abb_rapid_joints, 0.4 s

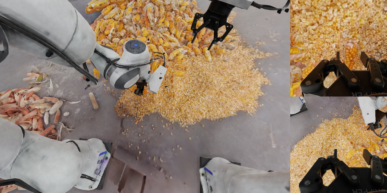R joints 2 17 8 -99 16 89 31, 490 -139 269, -49 23 -84, 42 91 0, 66. L joints -8 12 -18 -152 13 162 -115, 368 101 32, 1 0 -100, -97 26 -1, 54. Camera 74 3 703, 35 11 -93, 14 -99 -7
T_ROB_R: MoveAbsJ [2.4,16.8,7.8,-99.3,16.2,88.7,30.8], vmax, fine, tool0;
T_ROB_R: g_MoveTo 65.6;
T_ROB_L: MoveAbsJ [-8.2,11.8,-18.4,-151.6,13.4,162.5,-115.1], vmax, fine, tool0;
T_ROB_L: g_MoveTo 54.2;

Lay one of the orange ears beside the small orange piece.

T_ROB_R: g_MoveTo 66.5;
T_ROB_L: MoveAbsJ [-8.5,13.9,-18.0,-150.4,13.8,162.9,-115.6], vmax, fine, tool0;
T_ROB_L: g_MoveTo 50.7;
